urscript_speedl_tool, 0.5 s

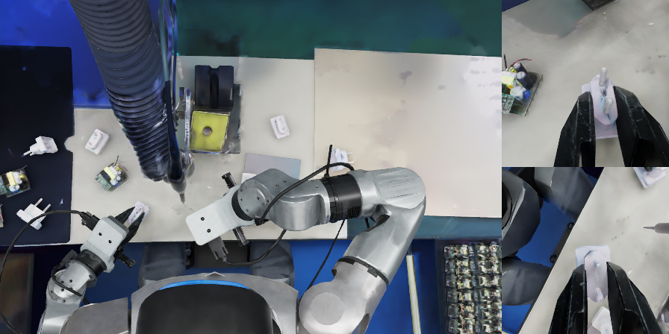R -2 758 -10, -43 88 -22, -46 0 89, 13. L -148 823 -3, 52 51 68, 80 0 -61, 13. Camera 857, 8 99 10, 100 -8 0

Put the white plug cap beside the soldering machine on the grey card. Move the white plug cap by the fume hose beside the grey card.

speedl(in_tool([-0.078, 0.004, -0.057, 0.22, 0.01, -0.38]), a=5) # right
rq_move(255) # right
speedl(in_tool([0.037, 0.100, 0.031, -0.34, 0.01, 0.18]), a=5) # left
rq_move(255) # left
